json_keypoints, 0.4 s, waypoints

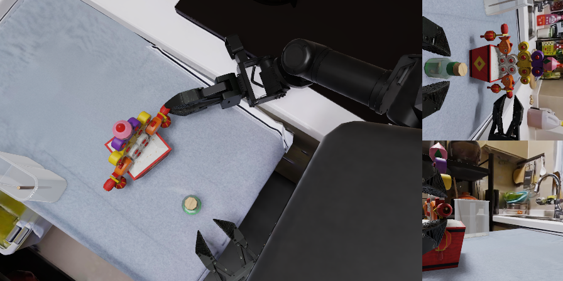R 399 -137 121, 63 78 0, 2 -1 -100, 32. L 179 35 107, 88 -32 -36, -34 -94 0, 38. Camera 176 27 926, 12 -19 -97, -84 -55 0
{"right": {"points": [322.8, -230.3, 121.6, 398.2, -136.9, 147.6, 399.0, -137.6, 95.4]}, "left": {"points": [73.9, 73.2, 150.2, 169.2, 7.3, 107.4, 189.3, 62.3, 107.5]}}

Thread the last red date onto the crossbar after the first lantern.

{"right": {"points": [318.3, -235.7, 121.3, 394.3, -142.7, 146.9, 395.0, -143.6, 94.6]}, "left": {"points": [74.2, 73.5, 149.5, 169.5, 7.5, 106.5, 189.7, 63.2, 106.8]}}
